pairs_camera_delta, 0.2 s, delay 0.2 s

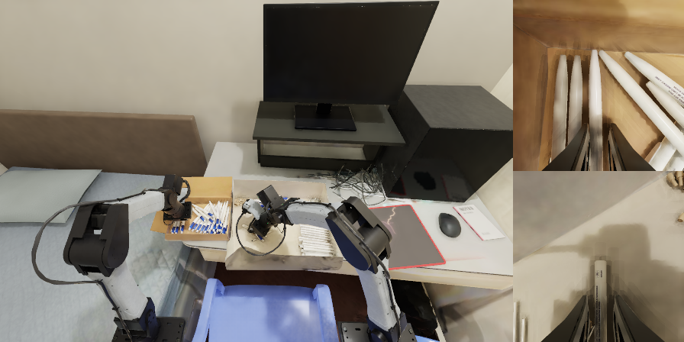R -19 223 866, -57 46 69, 46 -51 72, 23. L -297 185 911, 1 41 91, 100 -7 2, 18. Camera 791, -3 -70 -72

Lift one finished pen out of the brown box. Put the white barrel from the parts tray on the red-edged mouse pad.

R: position x=+1 y=+10 z=+6 rotation rx=-1.2 ry=+0.2 rz=-0.7 grip=-12 | L: position x=-1 y=+13 z=+3 rotation rx=-2.2 ry=-0.1 rz=+0.1 grip=-13
